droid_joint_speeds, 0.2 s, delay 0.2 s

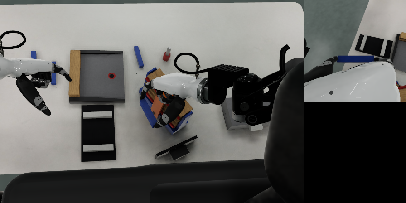R joints 110 -10 -24 111 -21 -23 -26, 270 69 199, -36 58 -73, 92 35 -17, 73, tips -35 96 226, -26 185 201, -40 120 159, -60 125 150, -80 130 142. L joints -51 69 -20 -79 86 -37 -35, 318 287 177, -45 -68 -57, 89 -38 -25, 93, tips 34 83 226, 22 197 199, 41 123 159, 61 128 151, 82 134 144. Camera 5 181 879, 39 -16 -91, -6 -99 14

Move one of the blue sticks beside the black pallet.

[-0.16, 0.28, -0.15, -0.07, -0.22, -0.30, 0.01, 0.70, 0.000, 0.000, 0.000, 0.000, 0.000, 0.000, 0.000, 0.000, 0.000, 0.000, 0.000, 0.000, 0.000, 0.000, 0.000, 0.00, 0.00, 0.00, 0.00, 0.00, 0.00, 0.00, 0.00, 0.000, 0.000, 0.000, 0.000, 0.000, 0.000, 0.000, 0.000, 0.000, 0.000, 0.000, 0.000, 0.000, 0.000, 0.000]
